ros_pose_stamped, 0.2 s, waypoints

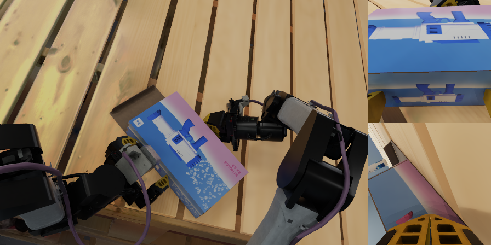R 389 -174 33, 4 87 -49, -38 -44 -82, 0. L 257 -61 40, 74 -59 -33, -62 -78 1, 94. Camera 1 -5 709, 49 -15 -86, 16 -95 26
right_pose: {position: {x: 0.3891, y: -0.1745, z: 0.0333}, orientation: {x: -0.844, y: 0.175, z: 0.079, w: 0.500}}
right_gripper: {position: 0.0000}
left_pose: {position: {x: 0.2575, y: -0.0615, z: 0.0401}, orientation: {x: 0.770, y: -0.267, z: 0.547, w: 0.193}}
left_gripper: {position: 0.0935}

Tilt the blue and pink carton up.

right_pose: {position: {x: 0.3728, y: -0.1614, z: 0.0463}, orientation: {x: -0.835, y: 0.187, z: 0.119, w: 0.504}}
left_pose: {position: {x: 0.2636, y: -0.0665, z: 0.0653}, orientation: {x: 0.767, y: -0.269, z: 0.549, w: 0.194}}
left_gripper: {position: 0.0944}
